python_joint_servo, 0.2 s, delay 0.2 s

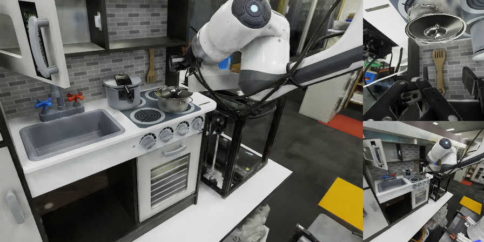R joints -4 -14 9 -132 -58 161 73, 627 56 162, 78 -25 -57, 32 95 2, 50. Camera 97 524 381, 65 -58 -49, -64 -76 6
arm.servo_j([-0.068, -0.250, 0.163, -2.299, -1.020, 2.802, 1.278])
arm.gripper.move(0.050)

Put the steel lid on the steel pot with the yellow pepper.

arm.servo_j([-0.064, -0.244, 0.168, -2.292, -1.005, 2.771, 1.254])
arm.gripper.move(0.051)
